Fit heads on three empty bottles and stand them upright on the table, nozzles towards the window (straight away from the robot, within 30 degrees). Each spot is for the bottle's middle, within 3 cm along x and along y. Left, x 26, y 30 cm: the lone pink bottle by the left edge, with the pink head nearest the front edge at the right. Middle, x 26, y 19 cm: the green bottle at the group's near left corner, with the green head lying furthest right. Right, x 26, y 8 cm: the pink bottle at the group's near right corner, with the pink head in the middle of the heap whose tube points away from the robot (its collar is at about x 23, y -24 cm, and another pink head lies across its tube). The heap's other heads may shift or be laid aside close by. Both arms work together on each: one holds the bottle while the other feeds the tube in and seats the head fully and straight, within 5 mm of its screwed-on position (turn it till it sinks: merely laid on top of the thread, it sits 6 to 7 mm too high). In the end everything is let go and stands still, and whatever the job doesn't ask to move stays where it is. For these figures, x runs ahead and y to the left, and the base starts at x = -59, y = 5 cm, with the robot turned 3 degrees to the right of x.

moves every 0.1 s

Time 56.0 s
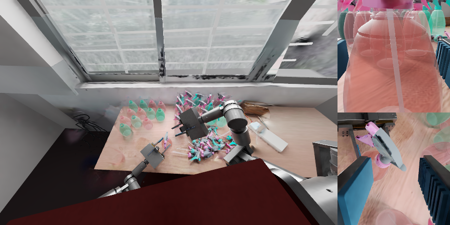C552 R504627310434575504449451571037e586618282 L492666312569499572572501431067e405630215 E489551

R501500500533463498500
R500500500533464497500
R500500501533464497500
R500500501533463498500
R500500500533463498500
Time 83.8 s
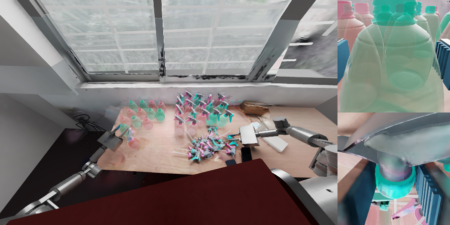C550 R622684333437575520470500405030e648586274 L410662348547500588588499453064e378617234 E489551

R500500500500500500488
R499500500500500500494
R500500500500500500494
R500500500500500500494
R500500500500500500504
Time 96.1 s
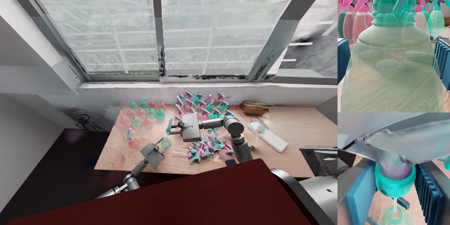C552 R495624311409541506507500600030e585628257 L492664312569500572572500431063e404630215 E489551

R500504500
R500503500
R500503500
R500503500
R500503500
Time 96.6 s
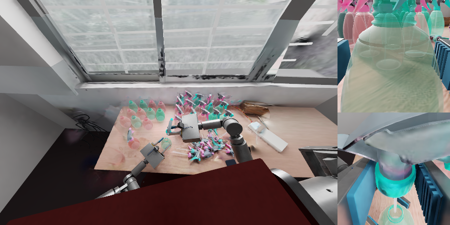C552 R495626311409541506506500600030e585628256 L492664312569500572572500431063e404630215 E489551

R499504500
R500503500
R500503500
R500503500
R500503500
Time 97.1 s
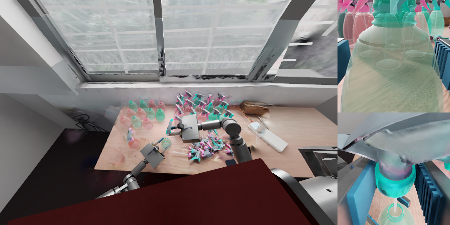C552 R494627311409541506506500600030e585628255 L492664312569500572572500431063e404630215 E489551

R500504500
R500503500
hold
hold
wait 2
R496512500499500498500e504500501
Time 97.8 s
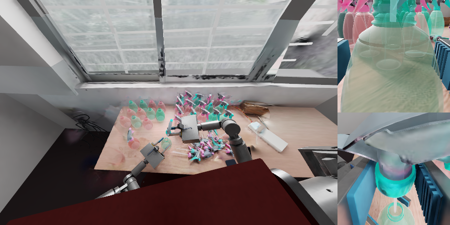C552 R494629311409541506506500600030e586628255 L492664312569500572572500431063e404630215 E489551

R488540501498500492500e511498506
R487562500499500486500e516497510
R494552500500500488500e513497508
R499523500501500495500e505499503
R500504500
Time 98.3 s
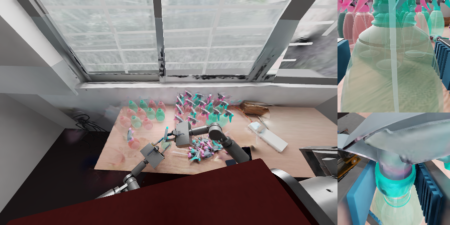C552 R490650311416555505507500600030e591627258 L492664312569499572572500431063e404630215 E489551

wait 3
R501501500
R502503500
R502503500
R502503500
R502503500
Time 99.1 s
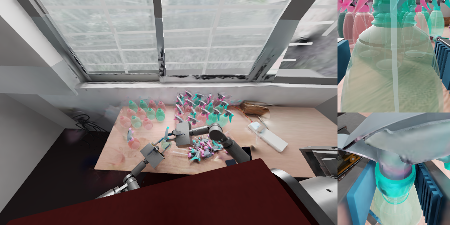C552 R491650311416554506506500600030e591627257 L492664312569499572572500431063e404630215 E489551

R501503500
R501504500
R501504500
R500504500
R500503500
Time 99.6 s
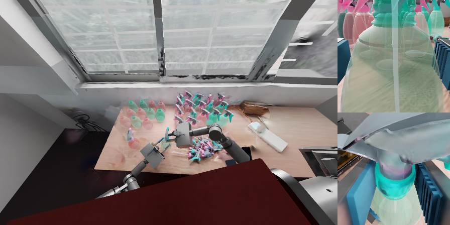C552 R491652311416554506507500600030e592627257 L492664312569499572572500431063e404630215 E489551

R500503500
R500503500
R500503500
R500504500
R500503500
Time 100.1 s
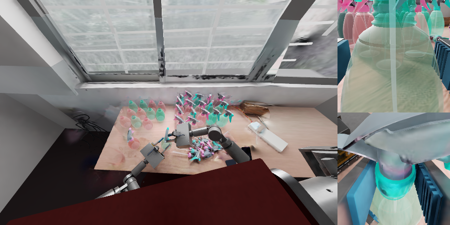C552 R491653311416554506507500600030e592627256 L492664312569499572572500431063e404630215 E489551

R501503500
R501504500
R500505500
R500505500
R501503500
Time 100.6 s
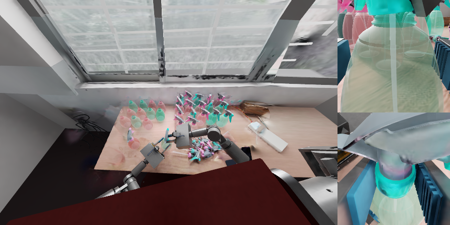C552 R491655311416554506506500600030e592627256 L492664312570499572572501430063e404630215 E489551

R501503500
R500504500
R501504501
R500500500
R500500500
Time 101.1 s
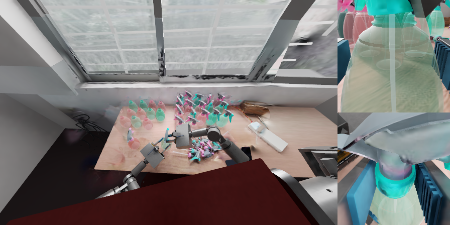C552 R491655311416553506507500600030e592627256 L492664312569500572572500431063e404630215 E489551

R501502500
hold
R501501501500500500514
R501501501500500500507
R506498499
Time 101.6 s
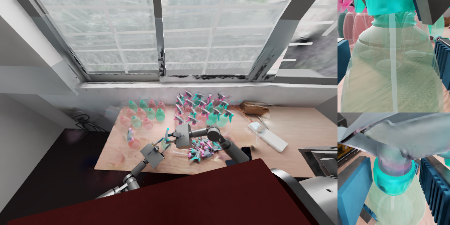C552 R491656311416554506507500600038e592627255 L492664312569499572572500431063e404630215 E489551

R511494499
R512494500
R512494500
R512494499
R510495499
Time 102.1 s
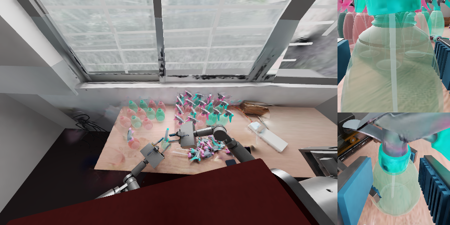C552 R498653311416554506507499600037e596627256 L492664312569499572572500431063e404630215 E489551

R508479500499500495500
R507462500499500490500
R506457501501500488500
R506458501500500488500
R506456501500499489500e462486543
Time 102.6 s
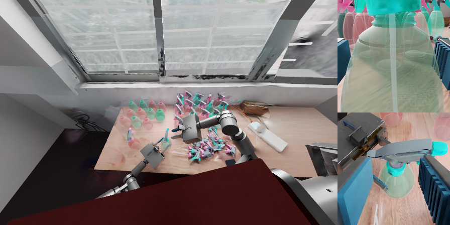C552 R502634310428570505508501600037e592623272 L492664312569499572572500431063e404630215 E489551

R506455501500499489500e435485533
R502474499516483493500
R498492500532465497500
R500500500534462497500
R501500500533462498500e519495510
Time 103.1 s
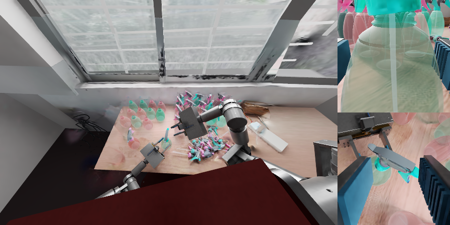C550 R506622317434575505460459582037e587615289 L495662318570499572572500430063e407628221 E489551

R501500500534462498500
R500500500534463498500
R500501500534462497500
R500500501534462497500
R501500501534462498500
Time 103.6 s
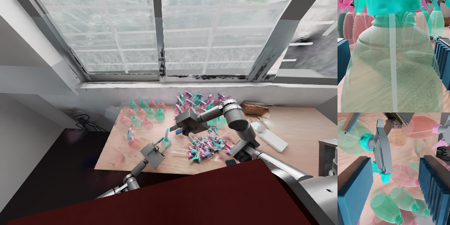C550 R506622317434575505425434495037e596610294 L495662318570499572572500430063e407628221 E489551

R501500500534462498500
R501500500534463497500
R500500501534463497500
R500500501533462498500
R501500500533462498500
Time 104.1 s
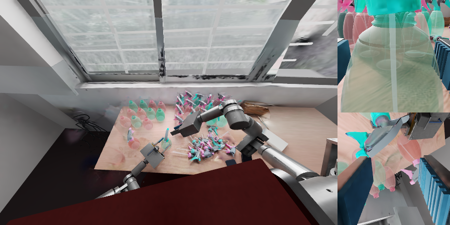C550 R506622317434575505461471412037e605604299 L495662318570499572572500430063e407628221 E489551

R501500500534462497500
R500500501534462497500
R500500500534462498500
R501500500534463498500e508493503
R501500500518480499500e502498501
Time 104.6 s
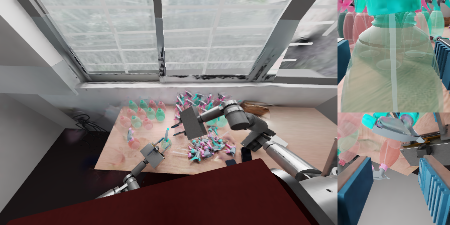C550 R506622317434575505528531409037e609599302 L495662318570499572572500430063e407628221 E489551

R500500500502497500500
hold
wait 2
R498501502501499499500e496500502
R495505505504495496500e487500505
R491509507507491493500e474500509
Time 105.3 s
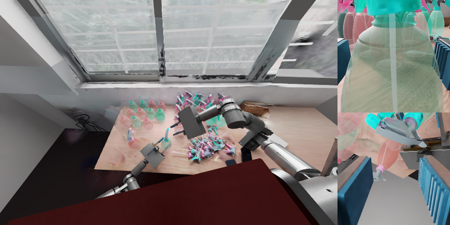C550 R505624318436577505535534413037e605599304 L495662318570499572572500430063e407628221 E489551

R487512509509487489500e463498511
R484513508511483486500e453495512
R483512505512480484500e448493510
R485510500511477482500e445490507
R487507497510476482500e445487503
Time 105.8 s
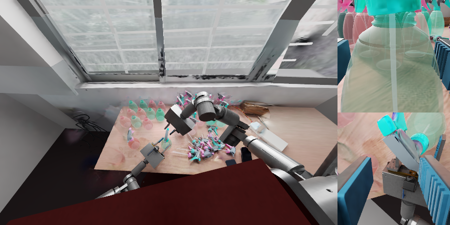C550 R497630321461592503574533441037e580595309 L495662318570499572572500430063e407628221 E489551

R490503494509477482500e448486499
R493500491507478483500e453485496
R496498491505481485500e461486494
R498497493504486488500e471489494
R499497495502492494500e484493496
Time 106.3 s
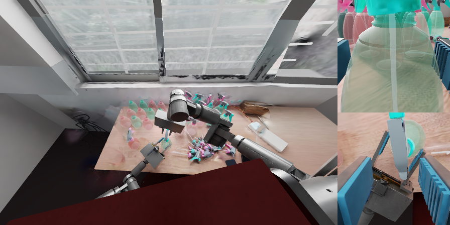C550 R495630318486599504595515474037e559589307 L495662318570499572572500430063e407628221 E489551

R499498498501497498500e495498499
hold
hold
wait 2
R499511498499498498500e498499499
R497534497497495492500e494497498
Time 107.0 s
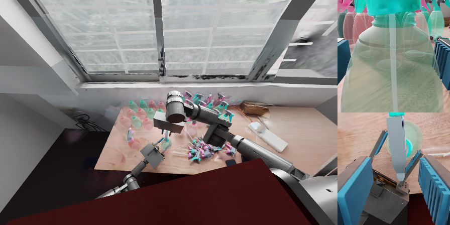C550 R495634317491600503597510478037e557588307 L495662318570499572572500430063e407628221 E489551

R499548499496494489500e490495497
R501538501498496491500e492496497
R501516501500499496500e496498499
R500502500
hold
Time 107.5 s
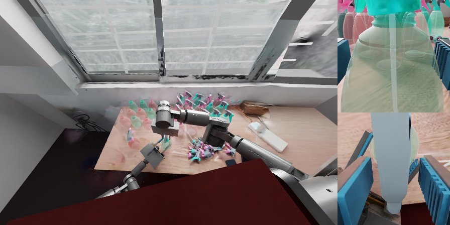C550 R495647317501600500598499482037e555587306 L495662318570499572572500430063e407628221 E489551

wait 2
R500500500500500500494
R500500500500500500494
R500500500500522500489
R500500500500544501490
R500500500500548501500
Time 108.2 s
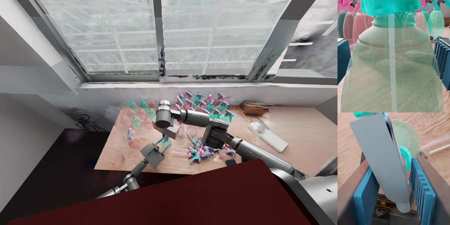C550 R495646318500600500581500442024e554588304 L495662318570499572572500430063e407628221 E489551

R500500500500548500500
R500500499500548500500
R500501499500549500500
R499500500500549500500
R499500500500548500500
